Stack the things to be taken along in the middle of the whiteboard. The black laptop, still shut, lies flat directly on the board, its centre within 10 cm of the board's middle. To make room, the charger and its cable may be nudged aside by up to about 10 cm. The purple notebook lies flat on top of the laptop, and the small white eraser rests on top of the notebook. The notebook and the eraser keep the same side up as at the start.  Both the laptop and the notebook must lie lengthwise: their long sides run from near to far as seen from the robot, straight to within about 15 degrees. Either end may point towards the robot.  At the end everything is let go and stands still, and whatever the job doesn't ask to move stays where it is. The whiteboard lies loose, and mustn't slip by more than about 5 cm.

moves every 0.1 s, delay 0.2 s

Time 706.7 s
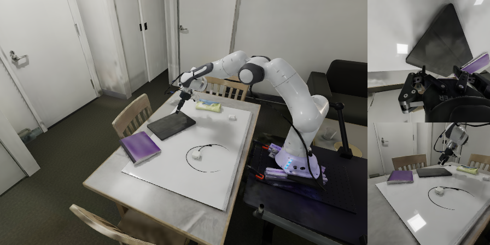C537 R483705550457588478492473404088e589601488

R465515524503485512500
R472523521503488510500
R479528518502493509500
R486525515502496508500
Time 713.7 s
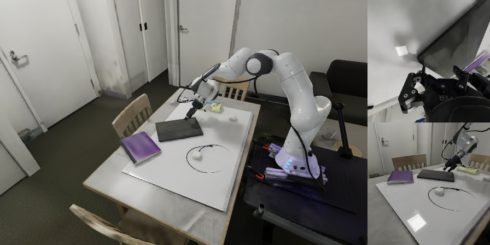C537 R504716541446582481468460414088e598588488

R497500502
R497501502
R497501502
R497501502
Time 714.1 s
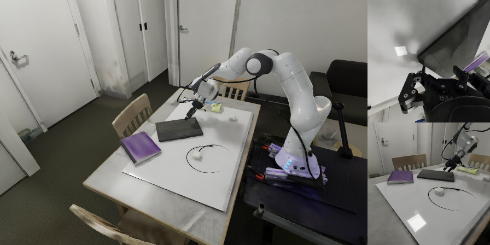C537 R504716541447582480470460414088e598588488

R495500507
R494500511
R494500515
R496501517
R497502514500503499500
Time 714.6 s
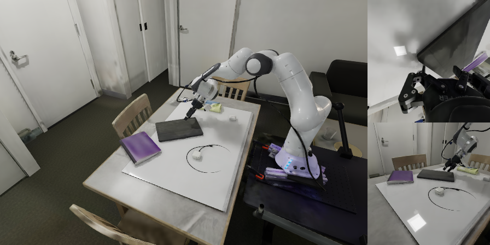C537 R503716541447582479471459413088e598588489

R497503511500504499500
R499503505500504499500
R500502502500503499500
R500502499500503499500
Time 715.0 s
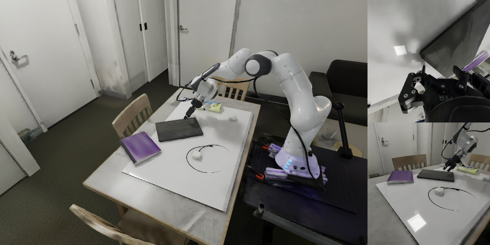C537 R502716544447582479471459413088e598589489

R501502498500503499500
R501501498500503499500
R501501498500503499500
R501501499500503499500
R501501499500503499500
